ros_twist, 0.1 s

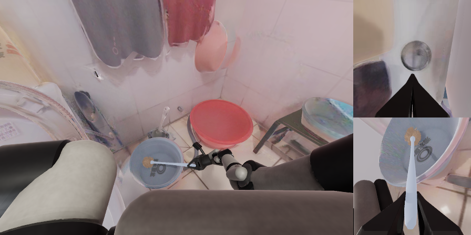R 444 -20 193, 0 79 -61, 63 -47 -61, 18. L 393 661 727, 18 -13 -97, -81 -59 -7, 0. Base. Camera 64 58 974, 70 0 -72, 1 -100 1

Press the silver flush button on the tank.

right_twist: {linear: {x: -0.001, y: 0.003, z: -0.019}, angular: {x: 0.00, y: 0.00, z: 0.00}}
right_gripper: {position: 0.000}
left_twist: {linear: {x: -0.004, y: -0.006, z: -0.014}, angular: {x: -0.16, y: -0.05, z: 0.05}}
left_gripper: {position: 0.000}
cmd_vel: {linear: {x: 0.000, y: 0.000}, angular: {z: 0.00}}
